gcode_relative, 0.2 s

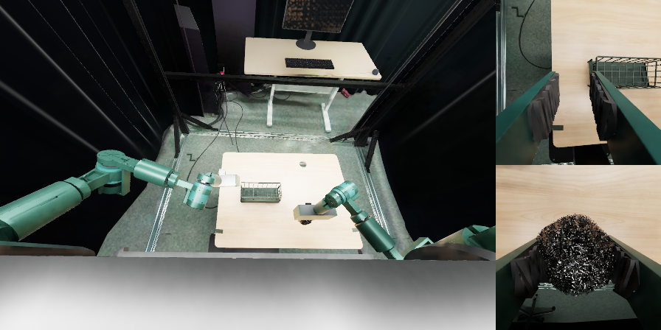R 230 -293 151, -1 0 -100, 2 -100 0, 48. L 370 91 248, 35 -9 -93, 1 -99 10, 28. Base. Camera 60 1 987, 48 -2 -88, 1 -100 2

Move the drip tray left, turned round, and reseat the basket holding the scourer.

T1 G91 G1 X0.0 Y0.0 Z0.0 A0.0 B0.0 C0.0 S44.8
T2 G91 G1 X5.9 Y8.8 Z6.6 A0.4 B-0.4 C0.5 S28.3
M100 (base) 0.0 0.1 0.0
